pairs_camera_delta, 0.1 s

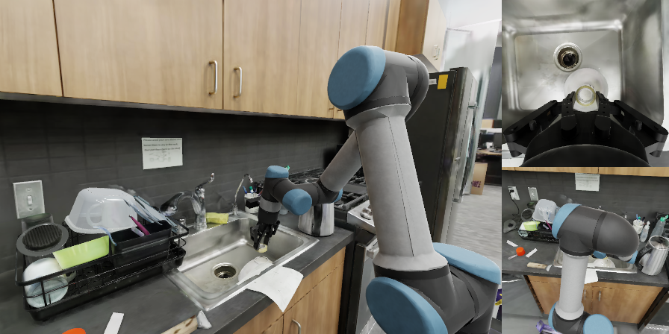R 41 287 917, -17 93 32, 74 -10 67, 42. Camera 579, 2 -99 -17

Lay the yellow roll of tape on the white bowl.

position x=+2 y=+14 z=+3 rotation rx=-0.2 ry=+0.2 rz=-0.1 grip=-40
